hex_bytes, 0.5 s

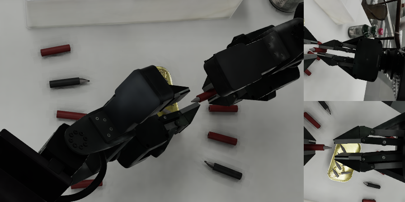R 228 767 307, -34 94 -4, -47 -14 87, 11. L 170 743 272, 75 42 50, 56 0 -83, 17. Camera 856, 16 93 34, 99 -17 0

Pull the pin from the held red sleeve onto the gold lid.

81A7E67FE84784B7B1FFF80B80781C800800800D4F
